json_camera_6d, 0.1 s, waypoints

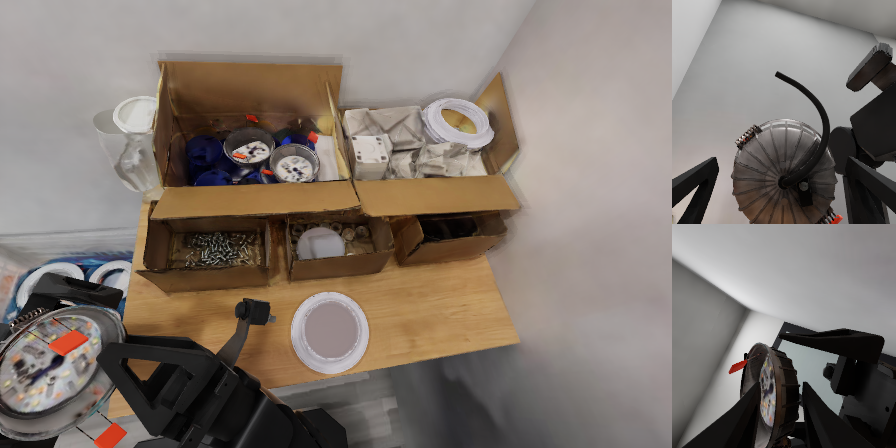R -189 109 258, -62 -65 -45, -63 6 78, 31. L -221 104 228, 65 -30 -70, -11 87 -48, 98. Camera 503, 14 -49 -86
{"right": {"position": [-0.189, 0.109, 0.258], "rotation": [0.475, -0.761, 0.443, -0.626, 0.062, 0.777], "gripper": 0.031}, "left": {"position": [-0.221, 0.104, 0.228], "rotation": [-0.753, -0.389, -0.531, -0.113, 0.871, -0.478], "gripper": 0.098}}

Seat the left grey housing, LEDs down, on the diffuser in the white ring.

{"right": {"position": [-0.189, 0.109, 0.259], "rotation": [0.475, -0.763, 0.438, -0.620, 0.063, 0.782], "gripper": 0.000}, "left": {"position": [-0.219, 0.107, 0.228], "rotation": [-0.748, -0.403, -0.527, -0.124, 0.865, -0.485], "gripper": 0.099}}
